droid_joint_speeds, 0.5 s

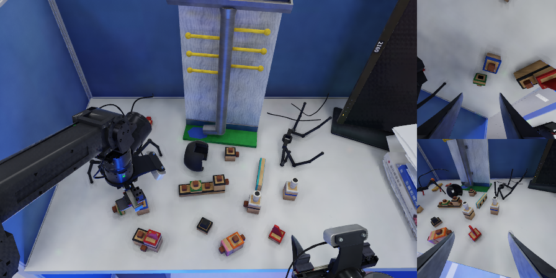R joints 31 3 3 -17 20 11, 222 -234 114, 92 21 -33, 18 -98 -11, 88. L joints -25 112 92 -70 -10 35, 350 190 90, 4 12 -99, -85 -52 -10, 58. Camera -2 2 703, 65 -3 -76, -3 -100 1

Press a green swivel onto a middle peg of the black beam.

[0.00, 0.00, 0.00, 0.00, 0.00, 0.00, 0.00, 0.02, 0.30, 0.25, -0.17, -0.06, 0.22, 0.34]
